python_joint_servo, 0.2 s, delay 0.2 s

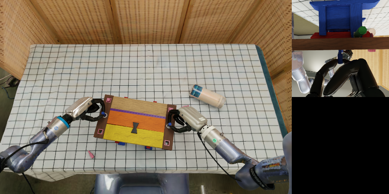R joints 60 -70 -24 -103 -67 73 28, 359 -119 173, -27 90 -35, 96 29 3, 11, tips -19 102 102, -40 114 132, -40 85 90, -52 87 72, -66 87 59. L joints -26 -77 -30 -89 101 29 -37, 402 148 174, -19 -93 -32, 98 -20 1, 10, tips 13 98 104, 38 111 133, 33 85 81, 45 87 64, 61 89 53. Camera 204 -32 850, 37 1 -93, 1 -100 -1
right.servo_j([1.054, -1.223, -0.424, -1.803, -1.164, 1.281, 0.492])
right.gripper.move(0.011)
right.move_thumb(-0.019, 0.102, 0.102)
right.move_index(-0.040, 0.114, 0.132)
right.move_middle(-0.040, 0.085, 0.090)
right.move_ring(-0.052, 0.087, 0.072)
right.move_little(-0.066, 0.087, 0.059)
left.servo_j([-0.447, -1.339, -0.528, -1.556, 1.769, 0.499, -0.648])
left.gripper.move(0.010)
left.move_thumb(0.013, 0.098, 0.104)
left.move_index(0.038, 0.111, 0.133)
left.move_middle(0.033, 0.085, 0.081)
left.move_ring(0.045, 0.087, 0.064)
left.move_little(0.061, 0.089, 0.053)

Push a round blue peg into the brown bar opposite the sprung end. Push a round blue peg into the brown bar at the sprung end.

right.servo_j([1.036, -1.260, -0.422, -1.766, -1.162, 1.284, 0.491])
right.gripper.move(0.000)
right.move_thumb(-0.019, 0.102, 0.103)
left.servo_j([-0.454, -1.371, -0.504, -1.513, 1.793, 0.518, -0.666])
left.gripper.move(0.000)
